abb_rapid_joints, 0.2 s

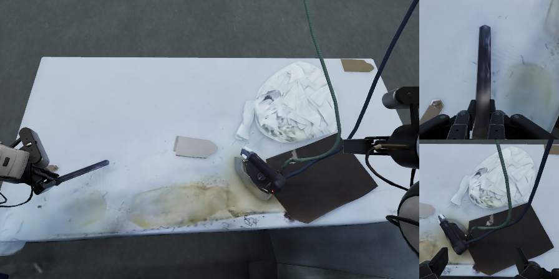R joints -2 -63 -8 -163 -5 127 -6, 349 -354 389, 46 0 -89, 1 -100 0, 89. L joints -82 -14 109 -152 -10 153 92, 400 423 86, 9 -30 -95, -84 -53 9, 22. Camera 116 24 877, 46 -8 -89, -6 -100 7
T_ROB_R: MoveAbsJ [-1.7,-63.3,-8.2,-163.5,-5.0,127.4,-6.0], vmax, fine, tool0;
T_ROB_R: g_MoveTo 89.2;
T_ROB_L: MoveAbsJ [-82.4,-14.3,108.7,-151.7,-9.8,152.9,91.5], vmax, fine, tool0;
T_ROB_L: g_MoveTo 22.5;

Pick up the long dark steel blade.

T_ROB_L: MoveAbsJ [-91.9,-29.0,117.9,-147.2,-1.1,155.2,100.5], vmax, fine, tool0;
T_ROB_L: g_MoveTo 0.1;
